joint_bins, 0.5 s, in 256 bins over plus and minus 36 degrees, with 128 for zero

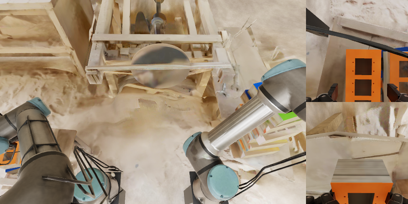R joints 25 -53 67 -77 -73 -150, 451 -714 139, 8 51 -86, -99 16 0, 78. L joints 132 -103 129 -116 -90 32, 177 586 140, 0 1 -100, -17 99 1, 87. Camera -106 14 937, 54 -1 -84, -1 -100 0

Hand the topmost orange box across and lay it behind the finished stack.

128 131 133 120 128 128 175 128 128 128 128 128 128 255
